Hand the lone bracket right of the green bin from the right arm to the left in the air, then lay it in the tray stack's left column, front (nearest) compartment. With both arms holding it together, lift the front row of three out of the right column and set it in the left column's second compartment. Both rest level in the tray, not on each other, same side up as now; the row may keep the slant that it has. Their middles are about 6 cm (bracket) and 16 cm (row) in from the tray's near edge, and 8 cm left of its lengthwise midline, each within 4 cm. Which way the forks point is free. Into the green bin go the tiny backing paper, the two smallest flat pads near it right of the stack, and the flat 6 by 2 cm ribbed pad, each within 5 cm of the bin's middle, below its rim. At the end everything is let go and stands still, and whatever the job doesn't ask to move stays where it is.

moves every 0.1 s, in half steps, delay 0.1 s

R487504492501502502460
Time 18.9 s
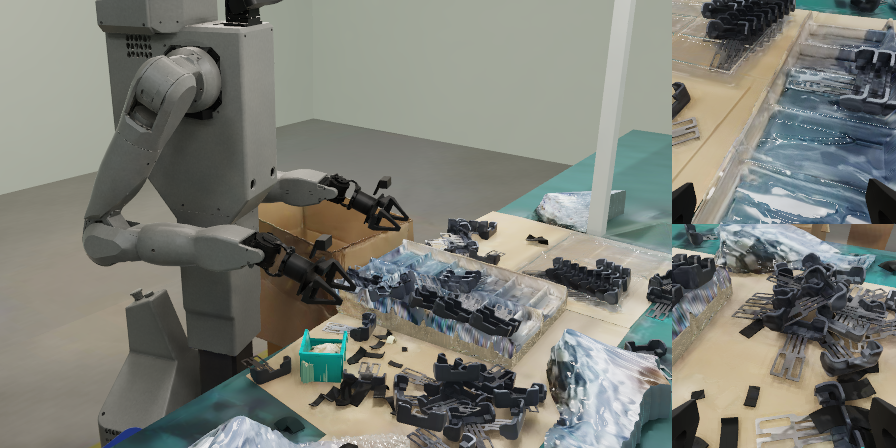C520 R508683635587535466466496406089e360673696 L549685757587538469466502406089e397672805

R470510481502502506460
R450516473505504509474
R438520465506506511495
R435522466506506511500
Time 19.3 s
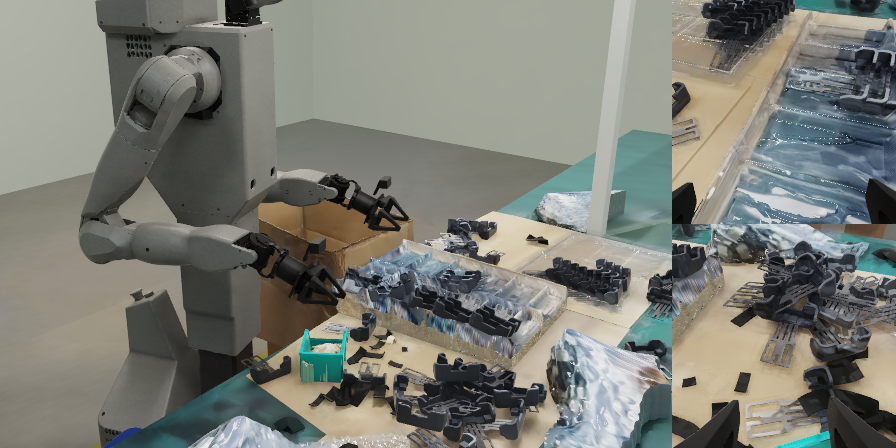C520 R500685631585540465463497407048e356671697 L549685757587538469466502406089e397672805

R435522468506504511500
R435522468506504511500
R435520468504506511500
R435520468504506511500
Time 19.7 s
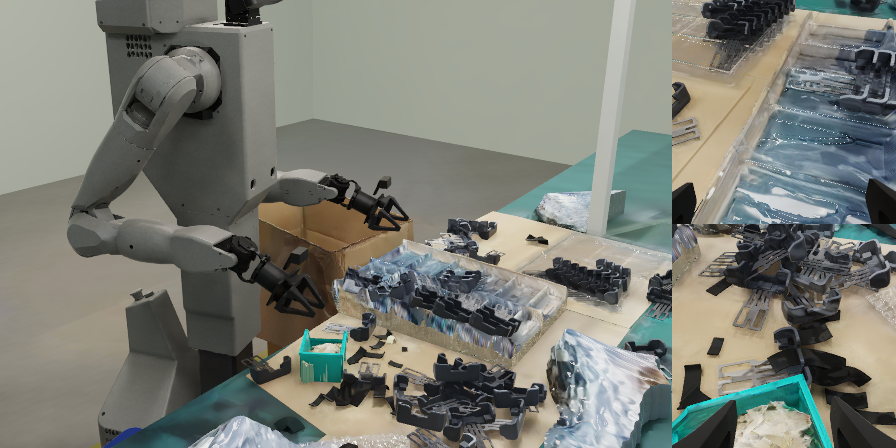C520 R488689625581547464460498408049e350667697 L549685757587538469466502406089e397672805

R438520469506504511500
R435522466506504511500
R437520465506504511500
R459512481503504508500
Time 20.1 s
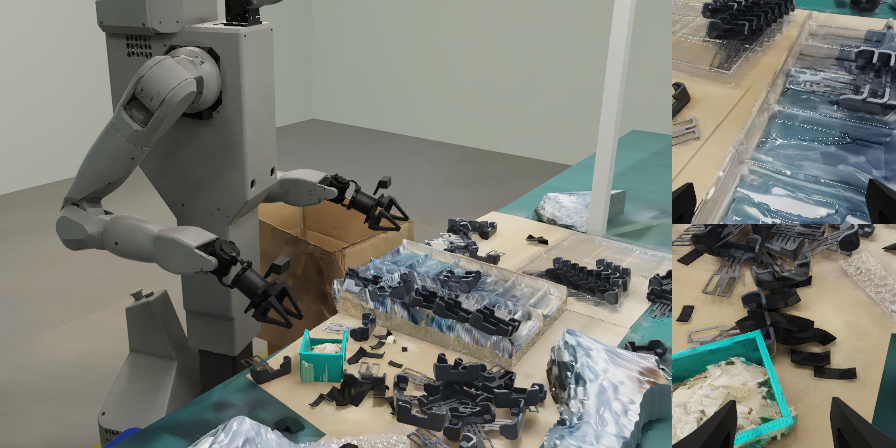C520 R476693619576554464458500409049e344664697 L549685757587538469466502406089e397672805

R464510483502504506500
R466510482504502505500
R462512478502502506500
R470510483
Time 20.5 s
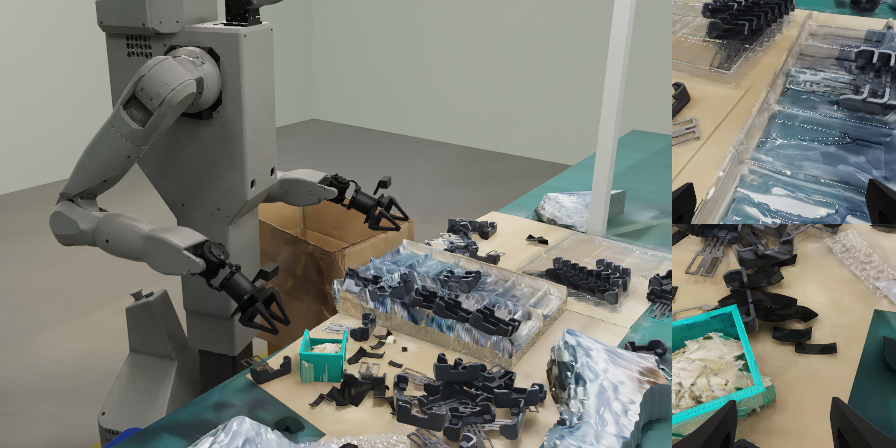C520 R471694616574557464456500410049e341662698 L549685757587538469466502406089e397672805

R479508488501502504500e500498511
R479506488e502500512
R477506485501504504500
R481508488
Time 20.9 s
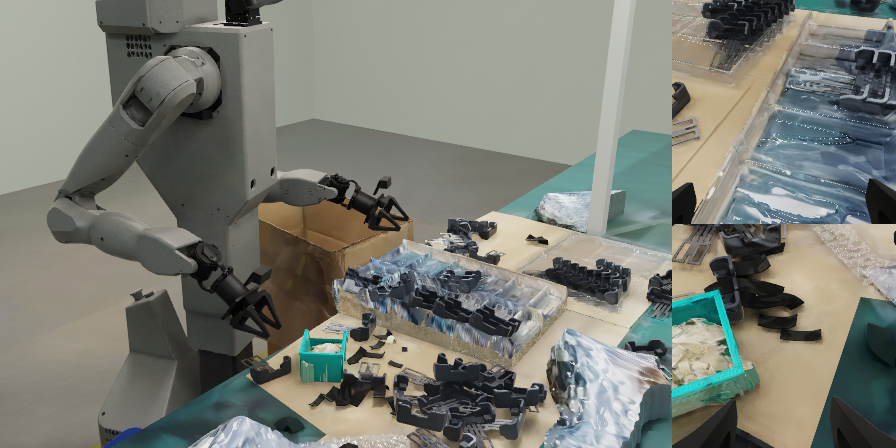C520 R467695614573559464456500410049e340661698 L549685757587538469466502406089e397672805

R481508490501502504500
R481508488
R481506490501502504500
R484506491
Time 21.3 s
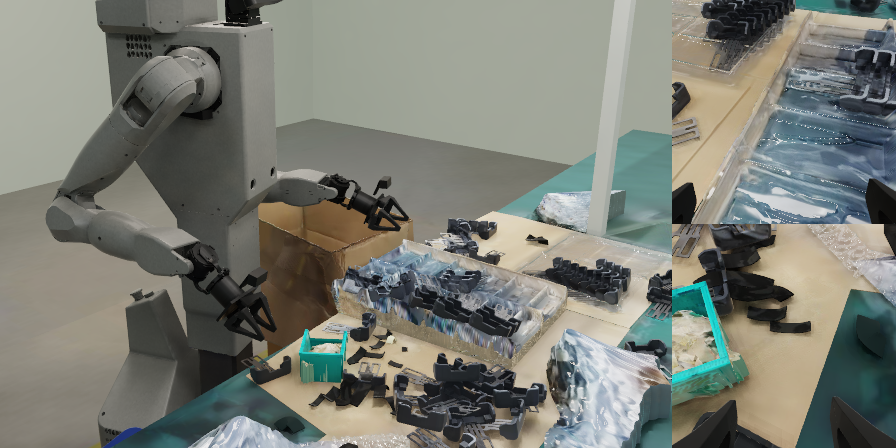C520 R464696612571560464455500411049e339661699 L549685757587538469466502406089e397672805

R488504491
R494502494e505502507
R496502495e506504506
R495504493
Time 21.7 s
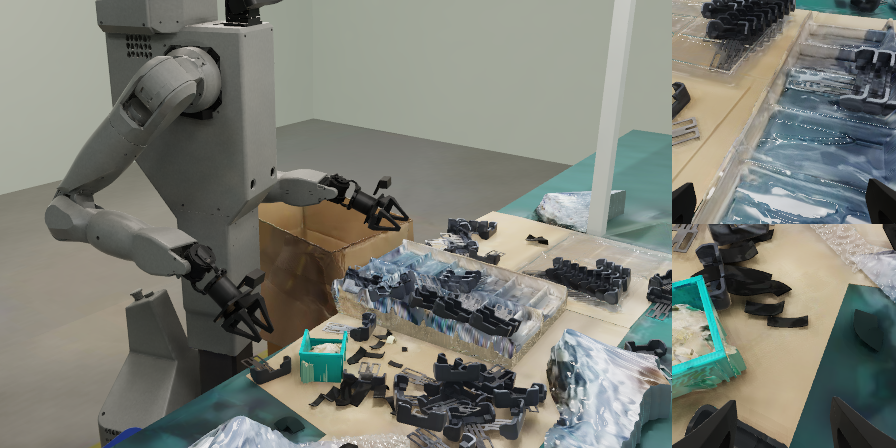C520 R463696612571561464455500411049e339660699 L549685757587538469466502406089e397672805

R499502496
R499502496
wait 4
R495508504501508502500
R491516512503516501500
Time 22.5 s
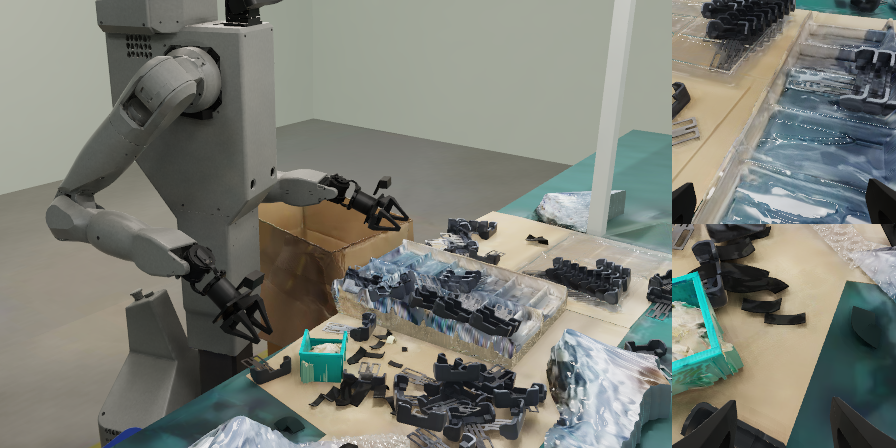C520 R462697611569561462453499412049e341661702 L549685757587538469466502406089e397672805

R487528524503526501500
R489536536504530501500
R489536536504530501500e523494570
R491528527504526499500e511492543
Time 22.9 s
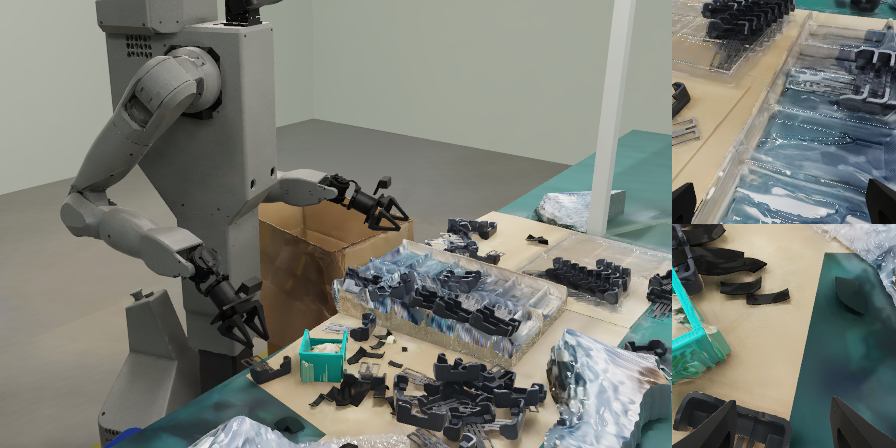C520 R459703616559563449435499424049e345661714 L549685757587538469466502406089e397672805

R491522522502518499500
R486514509501512502500
R490516512503510501500e487492498
R494514513503510501500e480492486
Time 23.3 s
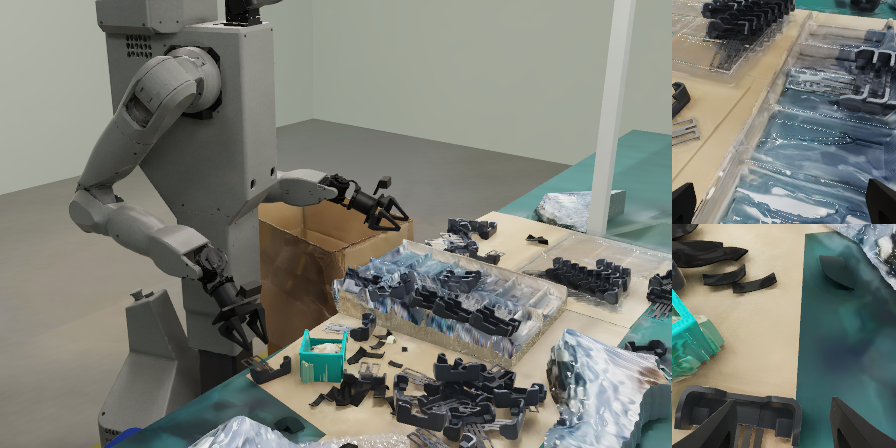C520 R458706618554563444427501431049e347660719 L549685757587538469466502406089e397672805

R494514513501508502500
R490512508499508503500
R493514511501510502500e490494495
R494516513503510501500e483494487
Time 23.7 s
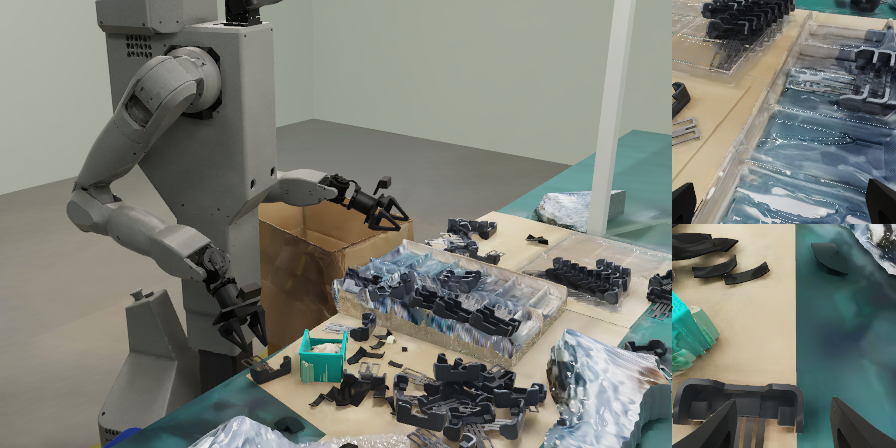C520 R457708620548564440423500437049e346659718 L549685757587538469466502406089e397672805

R498510511
R494502500
R496502501e490496491
R496502501e491496493
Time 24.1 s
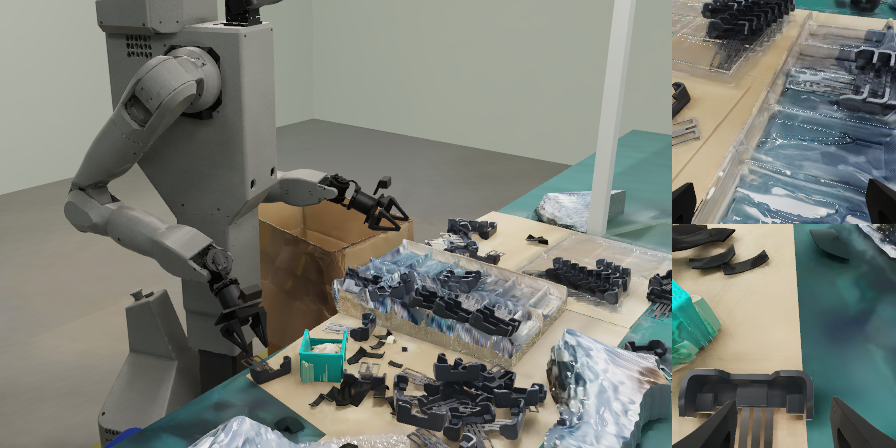C520 R457710621548564440422500438049e344659717 L549685757587538469466502406089e397672805

R496502499
hold
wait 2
R507520491
R513534483500502500500
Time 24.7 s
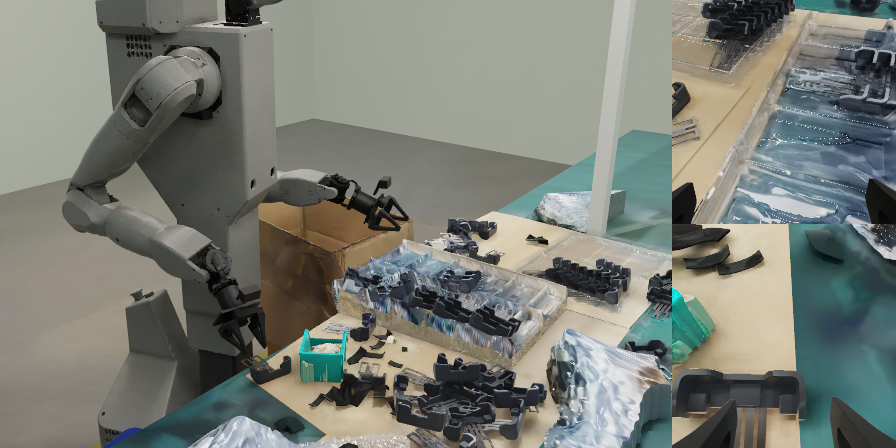C520 R456711620547564440422500438049e344659716 L549685757587538469466502406089e397672805

R516532479
R520518480e498514454
R515516484e491508450
R511516483
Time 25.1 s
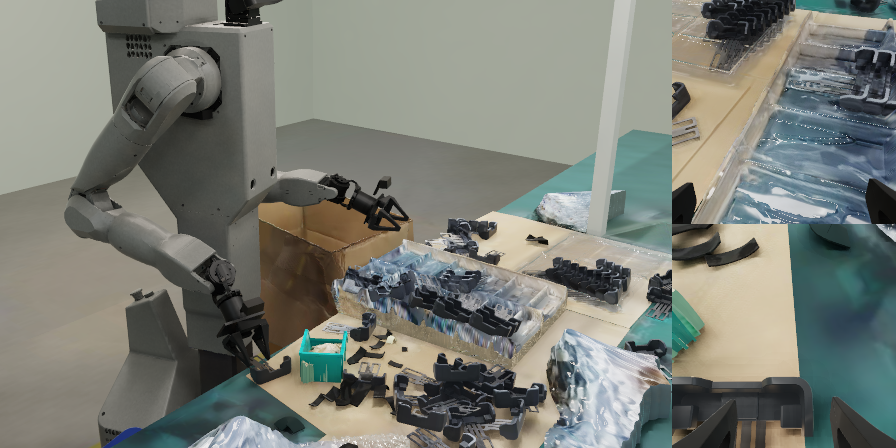C520 R459717618547565440422500438049e345662712 L549685757587538469466502406089e397672805

R508514487
R507506491
R509504490e498504477
R509508490e497504474
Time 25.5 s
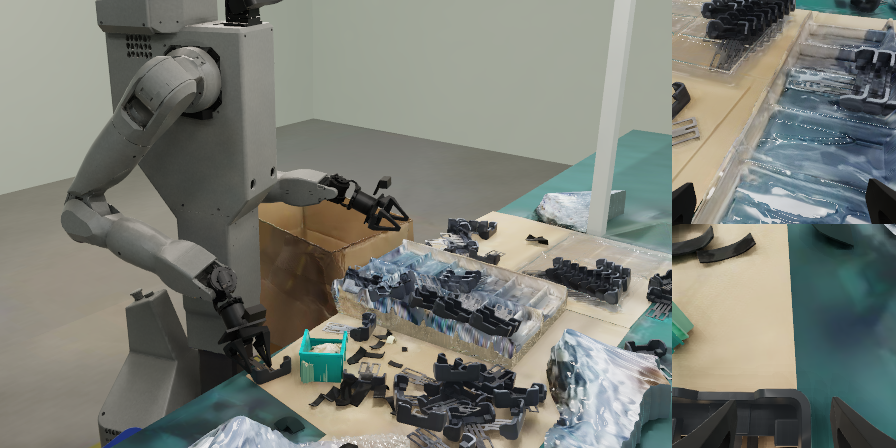C520 R459719616547565440421500439049e345663707 L549685757587538469466502406089e397672805

R509510490
R509508488
R508504493499502498460
R505500496499502498460
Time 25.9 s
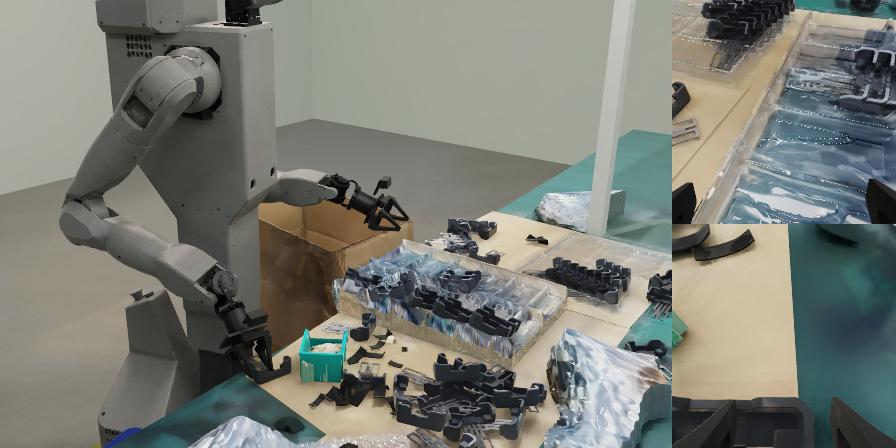C520 R460722615547565440421499438035e345663704 L549685757587538469466502406089e397672805

R504496499499500498464e497500492
R503496497499500498475e497500491
R504498499500500500475
R501498497498500501475
